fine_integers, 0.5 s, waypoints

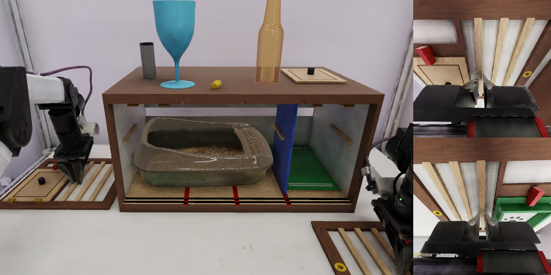R 232 -340 15, 10 0 -100, 2 -100 0, 11. L 510 374 15, 21 0 -98, 1 -100 1, 11. Camera -145 6 425, 92 2 -40, 2 -100 0
23199,-34021,1523,31356,266,1533,1086,50959,37431,1509,31178,193,3354,1083

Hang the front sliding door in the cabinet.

22397,-33538,6478,31328,324,3422,0,50964,37545,4292,31106,181,4598,0
